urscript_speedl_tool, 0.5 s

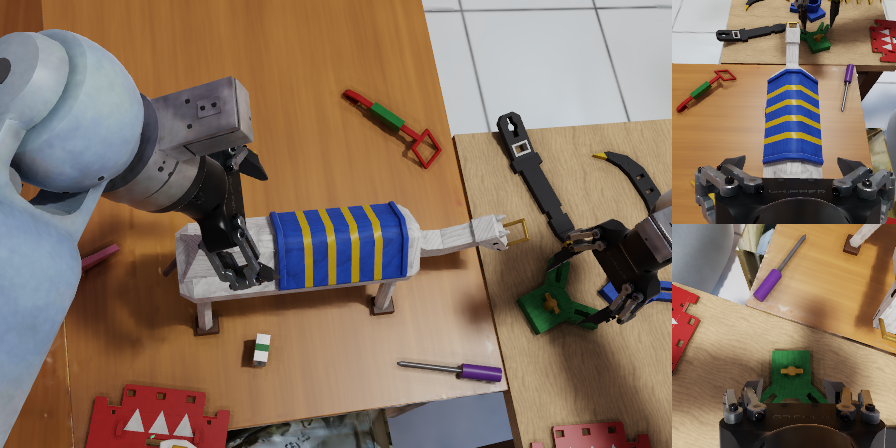R 392 826 235, -23 97 -11, -46 0 89, 67. L 38 691 251, 49 87 8, 15 0 -99, 99. Camera 872, 13 93 35, 99 -14 0

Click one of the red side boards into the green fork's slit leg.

speedl(in_tool([-0.002, 0.001, 0.055, 0.01, 0.00, -0.01]), a=5) # right
rq_move(93) # right
speedl(in_tool([-0.011, 0.003, 0.110, 0.00, -0.01, -0.01]), a=5) # left
rq_move(11) # left
